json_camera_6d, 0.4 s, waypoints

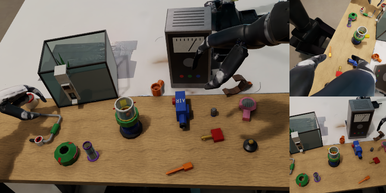R 115 -40 605, -55 69 47, -31 -69 66, 53, tips -18 67 182, -20 141 190, -26 87 129, -44 91 126, -64 96 121. L -293 32 844, 81 44 38, 13 -77 62, 42, tips 10 92 158, 9 161 163, 19 114 109, 37 109 105, 54 114 103. Camera 710, -14 -63 -76
{"right": {"position": [0.115, -0.040, 0.605], "rotation": [-0.778, -0.217, -0.589, -0.308, -0.687, 0.659], "gripper": 0.053, "thumb": [-0.018, 0.067, 0.182], "index": [-0.020, 0.141, 0.190], "middle": [-0.026, 0.087, 0.129], "ring": [-0.044, 0.091, 0.126], "little": [-0.064, 0.096, 0.121]}, "left": {"position": [-0.293, 0.032, 0.844], "rotation": [-0.570, 0.459, 0.681, 0.125, -0.771, 0.624], "gripper": 0.042, "thumb": [0.010, 0.092, 0.158], "index": [0.009, 0.161, 0.163], "middle": [0.019, 0.114, 0.109], "ring": [0.037, 0.109, 0.105], "little": [0.054, 0.114, 0.103]}}

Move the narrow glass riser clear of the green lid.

{"right": {"position": [0.115, -0.040, 0.605], "rotation": [-0.780, -0.216, -0.588, -0.307, -0.687, 0.659], "gripper": 0.056, "thumb": [-0.018, 0.068, 0.182], "index": [-0.020, 0.140, 0.190], "middle": [-0.026, 0.087, 0.129], "ring": [-0.044, 0.091, 0.126], "little": [-0.064, 0.096, 0.121]}, "left": {"position": [-0.250, 0.060, 0.816], "rotation": [-0.580, 0.395, 0.713, 0.231, -0.759, 0.608], "gripper": 0.041, "thumb": [0.010, 0.092, 0.158], "index": [0.009, 0.161, 0.163], "middle": [0.019, 0.114, 0.109], "ring": [0.036, 0.109, 0.105], "little": [0.054, 0.114, 0.103]}}
